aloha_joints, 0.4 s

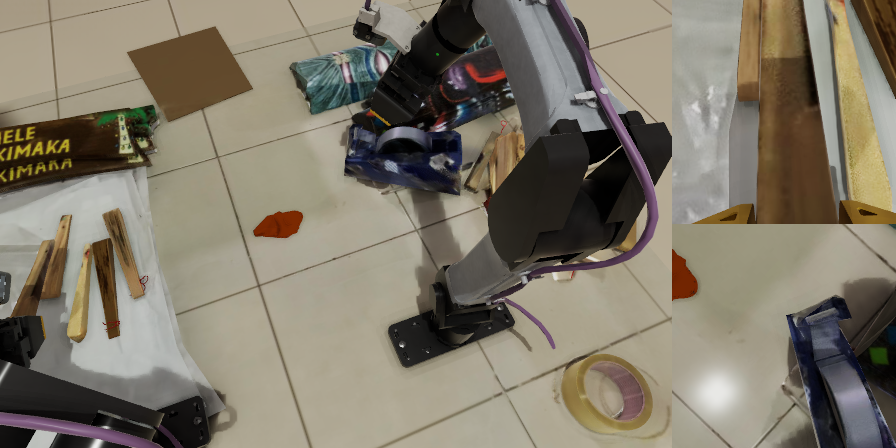R joints -12 82 90 -80 -23 -53, 291 -243 257, 35 34 -87, 71 -70 2, 79. L joints 54 59 33 -43 36 62, 197 360 93, 64 -11 -76, -23 -97 -6, 25. Camera -133 -8 697, 48 -16 -86, -34 -94 -1
[0.947, 1.033, 0.573, -0.751, 0.623, 1.083, 0.27, -0.203, 1.428, 1.570, -1.404, -0.409, -0.933, 0.85]

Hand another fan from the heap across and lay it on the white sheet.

[0.953, 1.066, 0.538, -0.767, 0.645, 1.088, 0.00, -0.203, 1.428, 1.570, -1.404, -0.409, -0.933, 0.86]
